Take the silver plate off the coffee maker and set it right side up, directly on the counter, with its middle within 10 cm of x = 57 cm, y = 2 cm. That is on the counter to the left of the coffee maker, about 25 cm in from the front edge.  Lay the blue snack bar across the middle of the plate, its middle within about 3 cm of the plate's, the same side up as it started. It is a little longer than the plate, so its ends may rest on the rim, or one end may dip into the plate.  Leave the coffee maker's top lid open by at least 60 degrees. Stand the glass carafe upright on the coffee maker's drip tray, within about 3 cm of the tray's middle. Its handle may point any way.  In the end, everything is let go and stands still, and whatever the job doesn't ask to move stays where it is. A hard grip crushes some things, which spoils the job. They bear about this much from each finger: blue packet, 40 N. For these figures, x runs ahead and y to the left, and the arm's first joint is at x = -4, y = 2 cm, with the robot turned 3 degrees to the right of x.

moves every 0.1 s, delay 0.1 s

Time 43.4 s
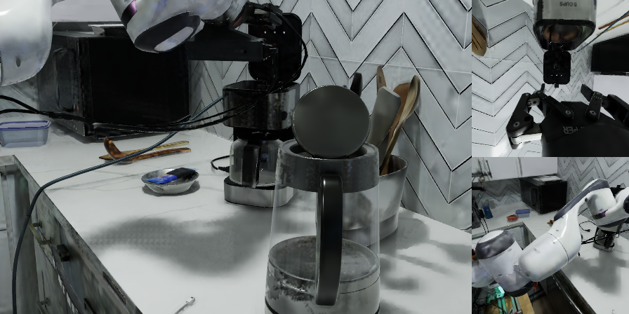C515 R509508535535524590407500536088e382524431

R502499500
R501499501
hold
hold
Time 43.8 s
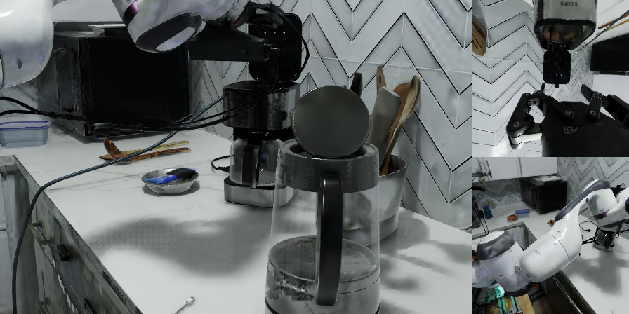C515 R509508535535524591407500536088e382525431

hold
hold
hold
hold
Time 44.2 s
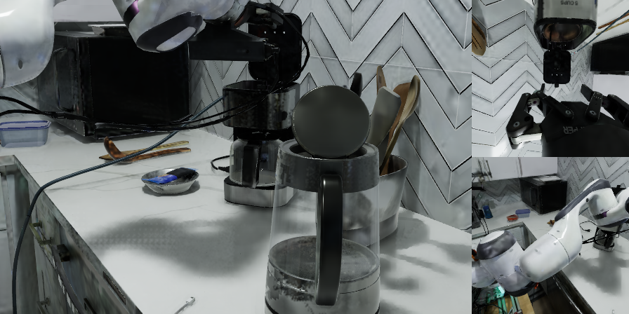C515 R509508535535524591407500536088e383525431

hold
hold
hold
hold
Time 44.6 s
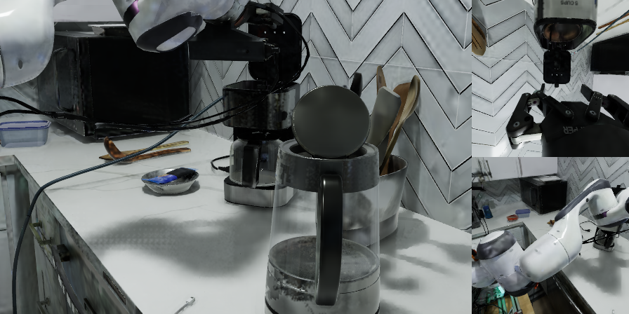C515 R509508535535524591407500536088e383525431

hold
hold
hold
hold
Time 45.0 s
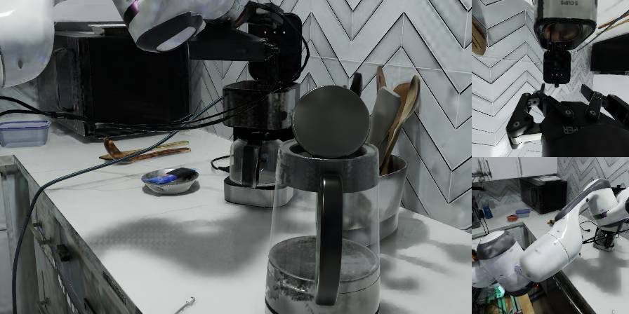C515 R509508535535524591407500536088e383525431

done
